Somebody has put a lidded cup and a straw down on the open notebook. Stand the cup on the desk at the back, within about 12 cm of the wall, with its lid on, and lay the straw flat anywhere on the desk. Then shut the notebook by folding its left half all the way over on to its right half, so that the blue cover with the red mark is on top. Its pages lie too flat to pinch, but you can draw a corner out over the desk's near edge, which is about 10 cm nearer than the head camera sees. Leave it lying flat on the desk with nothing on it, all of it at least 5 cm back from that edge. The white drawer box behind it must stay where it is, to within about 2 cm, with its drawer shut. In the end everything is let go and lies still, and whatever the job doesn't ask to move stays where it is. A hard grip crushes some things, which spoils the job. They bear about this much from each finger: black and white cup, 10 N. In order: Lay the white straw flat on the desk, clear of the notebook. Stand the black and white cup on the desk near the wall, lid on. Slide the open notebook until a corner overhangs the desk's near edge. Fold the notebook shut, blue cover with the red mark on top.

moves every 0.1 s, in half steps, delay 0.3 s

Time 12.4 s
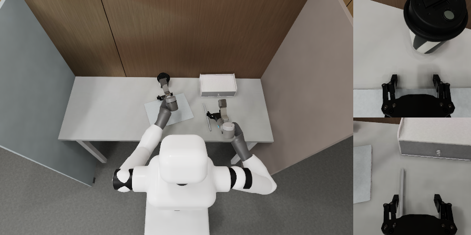C563 R562797410488561578599500514071e612770291 L481813451478570568595499531072e458771335

L496512494
L496512494
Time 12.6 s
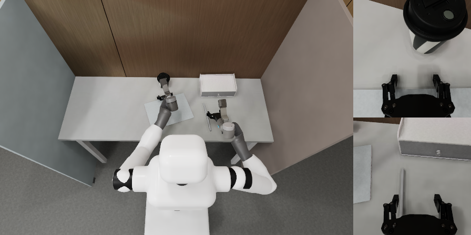C563 R562797410489561578599500515071e612770291 L481813452478570568595500531072e457771335

L496512494
L496512494
L495510477
L496508461
L505508449498502499500
L511510442498506499500e470528464
L512510439498506499500e465528465
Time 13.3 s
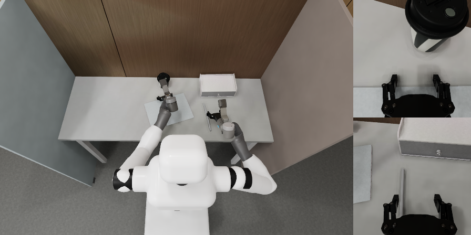C563 R562797410488561578599500515071e612770291 L480813449478570568595500531072e457773334

L510510440497506501500
L514512439497506501500
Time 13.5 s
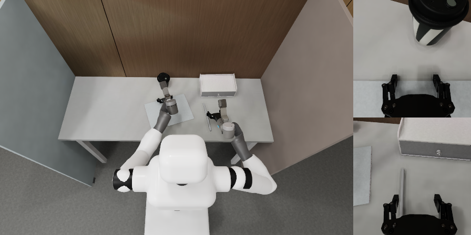C563 R562797410488561578599500514071e612770291 L481813445479570568595499530072e455776330

L515514437497506501500
L515514436497506501500
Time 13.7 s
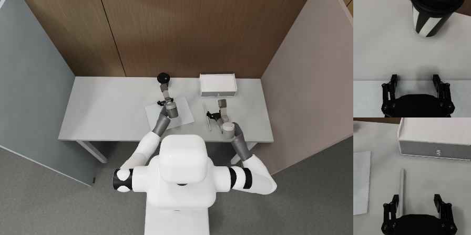C563 R562797410488561578599500514071e612770291 L482812439480570569596499529072e452778327

L514514435496506499500
L513514437496506499500
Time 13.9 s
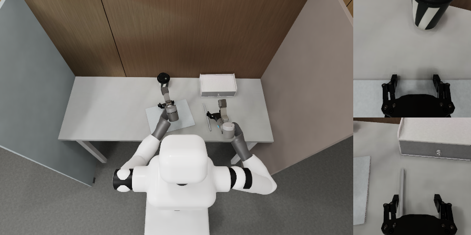C563 R562797410488561578599500514071e612770291 L484812434481570569596499527072e451780323

L512514441496506501500
L510514451497506501500
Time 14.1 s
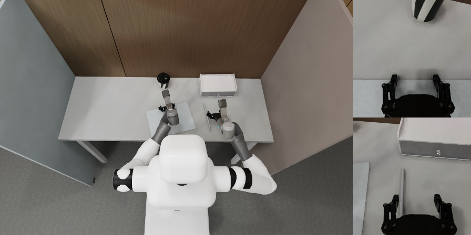C563 R562797410488561578599500514071e612770291 L485812428482569570597499525072e450783319

L508516463
L501496471499502497495
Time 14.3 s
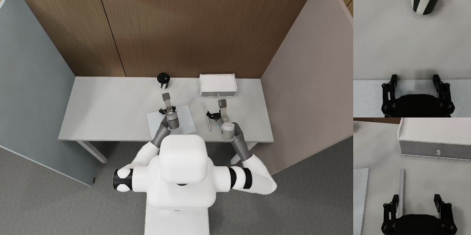C563 R562797410488561578599500514071e612770291 L486812423484570570597499524072e449784315

L498478474502500494495
L487472464512496483495
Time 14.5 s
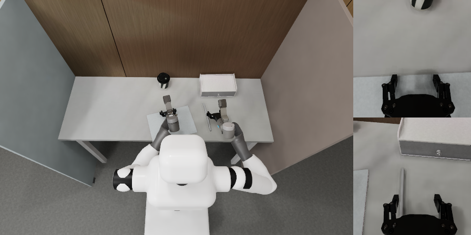C563 R562797410488561578599500514071e612770291 L487812419485569570598499522072e448785312

L481474449522494474495
L475486437523492470495
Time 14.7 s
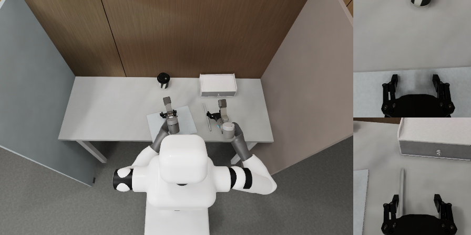C563 R562797410488561578599500514071e612770291 L488811416486570570598498521070e447786310

L478486433522494472495e456506388
L478484433522494472495e458498387
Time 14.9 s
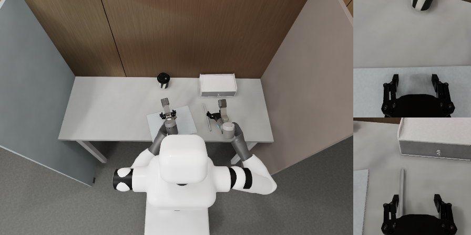C563 R562797410488561578599500514071e612770291 L487807413490566575597489523067e444787305

L478488433521492469495
L476486435522494472495
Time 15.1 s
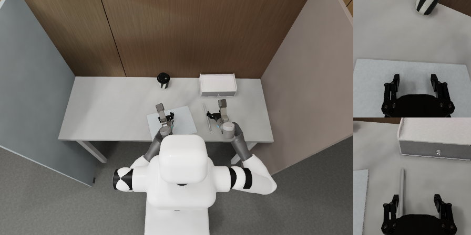C563 R562797410488561578599500514071e612770291 L484805408495559580594477523063e439788295

L476486433522494472495
L476490433522494474495
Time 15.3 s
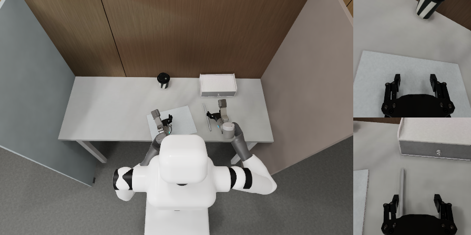C563 R562797410488561578599500514071e612770291 L483803401499552585591464523060e434788284

L478492435522494474495
L477496437520492471495
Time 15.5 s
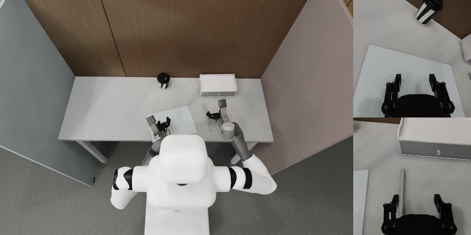C563 R562797410488561578599500514071e612770291 L481800395503544590585452521057e429785275

L477498437520492471495
L479504436518494470495
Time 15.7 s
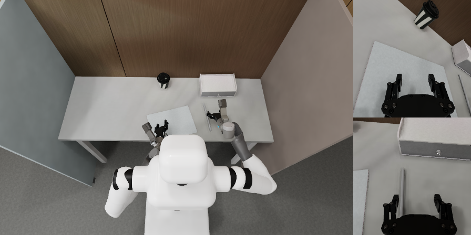C563 R562797410488561578599500514071e612770291 L479798389505535593580442518053e425782266

L478510433514498471495
L476514433509500467495
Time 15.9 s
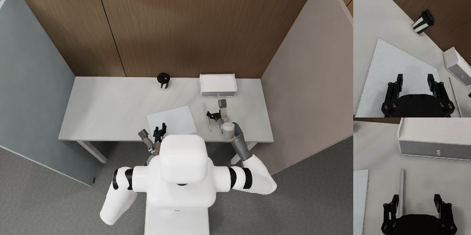C563 R562797410488561578599500514071e612770291 L477797384506526596572432514050e422777258

L476516433507500467495
L478520433507500467495
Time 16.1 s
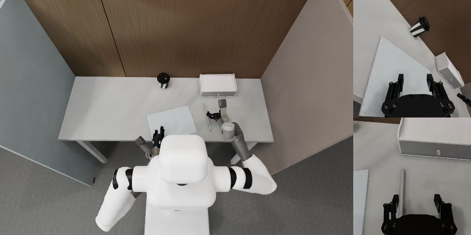C563 R562797410488561578599500514071e612770291 L475796378507518598563423510047e419773253

L480526434507500467500
L482528435507502467500
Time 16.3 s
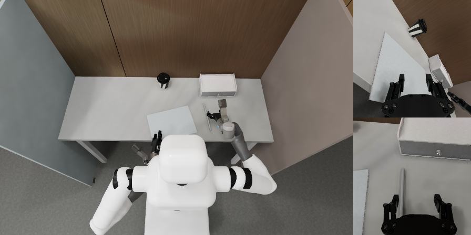C563 R562797410488561578599500514071e612770291 L473797371509513599552415507043e415768249

L483528437507502467500
L488520462503500480500
